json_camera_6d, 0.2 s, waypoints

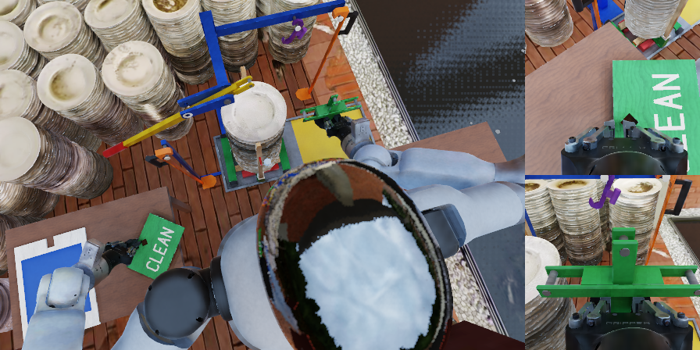R 223 -204 977, -20 -59 79, 97 -24 6, 28. L -408 218 952, 16 -14 98, 92 39 -10, 13. Camera 1474, 0 -23 -97
{"right": {"position": [0.223, -0.204, 0.977], "rotation": [-0.155, -0.773, -0.615, 0.968, -0.244, 0.062], "gripper": 0.028}, "left": {"position": [-0.408, 0.218, 0.952], "rotation": [0.368, -0.909, -0.196, 0.915, 0.391, -0.096], "gripper": 0.013}}

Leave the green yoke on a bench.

{"right": {"position": [0.256, -0.197, 0.972], "rotation": [-0.154, -0.767, -0.622, 0.967, -0.246, 0.064], "gripper": 0.000}, "left": {"position": [-0.406, 0.211, 0.952], "rotation": [0.421, -0.880, -0.221, 0.887, 0.450, -0.106], "gripper": 0.000}}
